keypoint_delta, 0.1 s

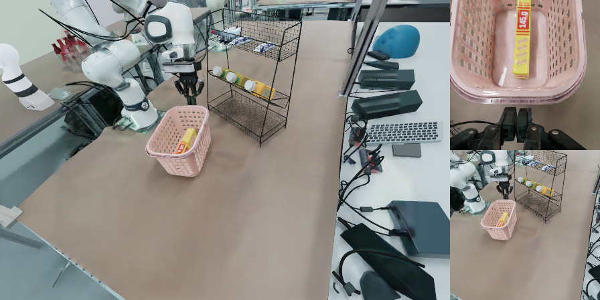R -211 488 727, -8 95 -31, -98 -1 21, 0. Camera 655, -9 75 66, 99 12 0

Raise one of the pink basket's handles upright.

R498520483507502501498502503
